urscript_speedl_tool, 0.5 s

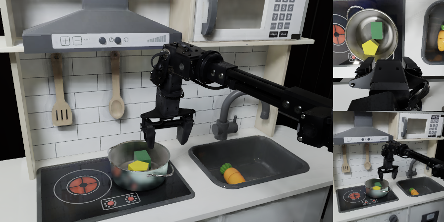R 10 249 480, -5 99 11, 94 0 35, 51. Camera 356, 2 38 93, 100 -4 0

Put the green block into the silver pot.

speedl(in_tool([-0.047, 0.032, -0.026, 0.01, 0.01, -0.02]), a=5)
rq_move(0)
